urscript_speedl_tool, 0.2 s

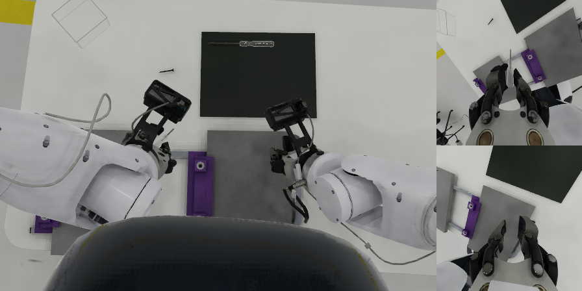R 121 964 165, -36 84 40, 90 21 38, 25. L -106 855 157, 10 90 42, 86 13 -50, 11. Camera 1062, 0 98 18, 100 0 0

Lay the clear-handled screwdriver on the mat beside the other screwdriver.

speedl(in_tool([0.262, -0.045, -0.075, -0.08, -0.98, 1.07]), a=5) # right
rq_move(192) # right
speedl(in_tool([0.232, 0.099, 0.063, 0.42, 1.04, 0.52]), a=5) # left
rq_move(244) # left
